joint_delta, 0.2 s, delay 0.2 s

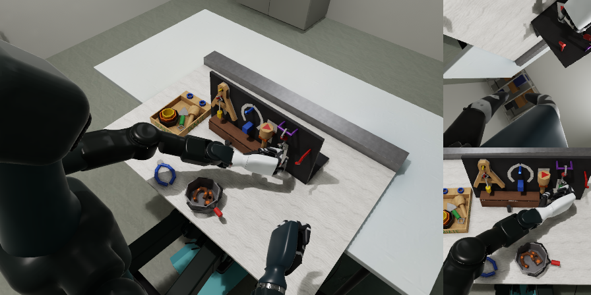R joints 13 -81 -6 -41 -79 4 6, 380 -352 255, 89 -8 -46, 34 78 52, 22, tips -6 71 200, 0 112 197, -12 80 139, -35 88 135, -57 99 133. L joints -76 0 -90 58 109 11 12, 635 -133 114, 97 -1 -26, -1 -100 0, 42, tips -17 75 181, -7 169 173, 5 111 123, 28 117 119, 51 127 115. Camera 28 -422 942, 47 43 -77, 67 -74 0

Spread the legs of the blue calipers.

R495498499500504500502503t500500500i500500500r500500500 L494564488296511463363507t500500500i500500500
